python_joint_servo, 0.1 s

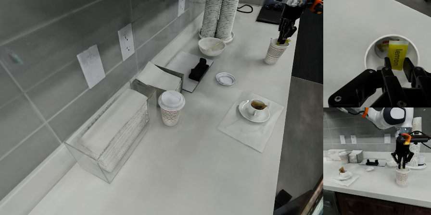R joints -31 31 -5 -86 -2 115 -77, 551 -415 129, -9 -5 -99, -68 73 3, 24. Camera 271 601 576, 51 -43 -74, -64 -77 1
arm.servo_j([-0.539, 0.539, -0.090, -1.508, -0.035, 2.013, -1.336])
arm.gripper.move(0.024)

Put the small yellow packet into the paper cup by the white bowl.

arm.servo_j([-0.529, 0.567, -0.095, -1.508, -0.035, 2.057, -1.299])
